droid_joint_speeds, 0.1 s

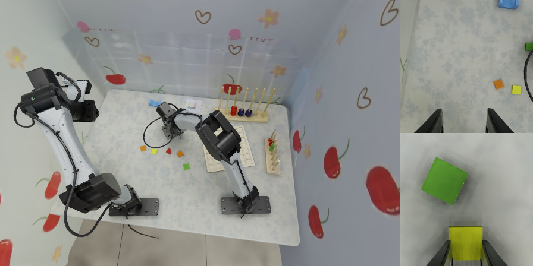R joints 43 123 84 -30 4 13, 357 86 14, 31 19 -93, 49 -87 -1, 24. L joints 30 78 101 -85 14 26, 260 331 325, 51 1 -86, 1 -100 -1, 34. Camera -168 -46 914, 50 0 -87, -1 -100 -1

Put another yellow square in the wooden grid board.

[0.00, -0.37, -0.01, -0.01, 0.01, 0.03, 0.82, 0.00, 0.00, 0.00, 0.00, 0.00, 0.00, 0.67]
